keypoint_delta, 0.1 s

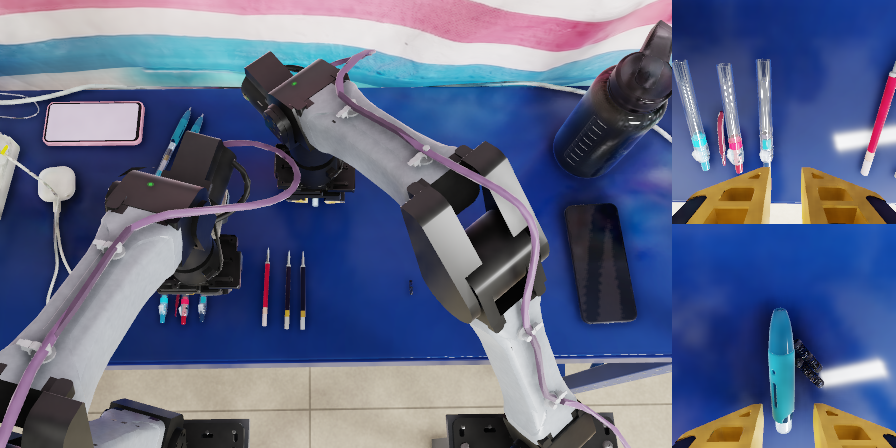R -18 830 333, 2 100 -4, 100 -2 -2, 21. L -152 784 200, -1 100 -1, 100 1 0, 11. Camera 847, 1 94 33, 100 -1 0

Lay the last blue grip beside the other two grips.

R498502500492500505501501505 L500500500496500500505500500
